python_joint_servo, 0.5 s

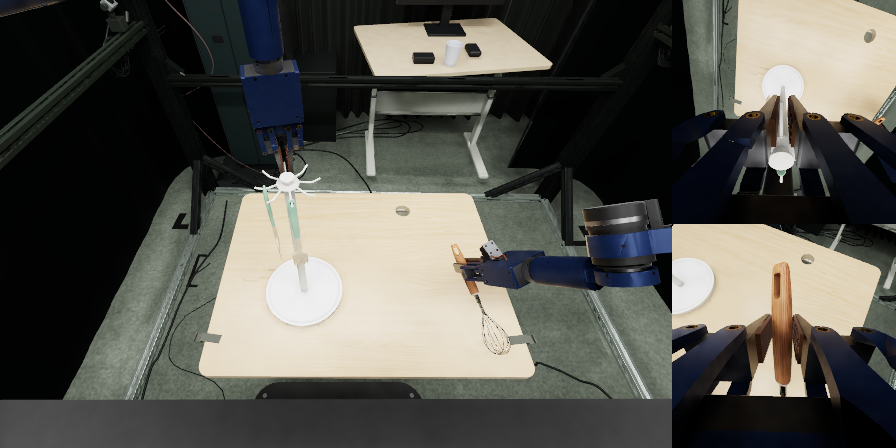R joints -30 21 -126 25 40 77, 414 -289 176, 55 26 -80, 44 -90 1, 20. L joints -20 74 -50 68 -92 116, 485 97 412, 0 0 -100, 21 -98 1, 8. Torso joints 23. Base. Camera 24 1 803, 63 0 -77, 0 -100 -1
right.servo_j([-0.519, 0.371, -2.197, 0.438, 0.690, 1.346])
right.gripper.move(0.020)
left.servo_j([-0.345, 1.285, -0.876, 1.181, -1.613, 2.029])
left.gripper.move(0.008)
torso.move(0.023)
base.move(0.000, 0.000, 0.000)

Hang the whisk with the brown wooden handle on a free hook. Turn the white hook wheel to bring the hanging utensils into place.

right.servo_j([-0.571, 0.285, -2.279, 0.249, 0.644, 1.407])
right.gripper.move(0.000)
left.servo_j([-0.345, 1.308, -0.851, 1.181, -1.615, 2.152])
base.move(0.000, 0.000, -0.001)
